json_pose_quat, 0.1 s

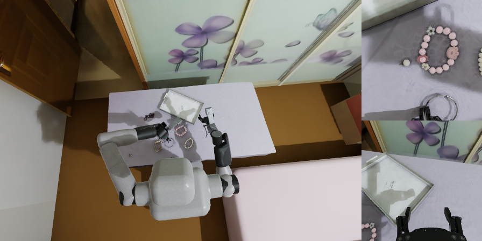R 460 -226 132, 80 9 -60, 13 -99 3, 70. L 337 71 15, 0 0 -100, -77 -64 0, 5. Camera 44 -22 1285, 32 -2 -95, -9 -100 -1
{"right": {"position": [0.460, -0.226, 0.132], "rotation": [0.017, -0.892, -0.066, -0.447], "gripper": 0.070}, "left": {"position": [0.337, 0.071, 0.015], "rotation": [0.000, -0.906, 0.424, 0.001], "gripper": 0.005}}

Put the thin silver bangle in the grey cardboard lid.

{"left": {"position": [0.340, 0.071, 0.050], "rotation": [0.000, -0.906, 0.423, -0.002], "gripper": 0.000}}
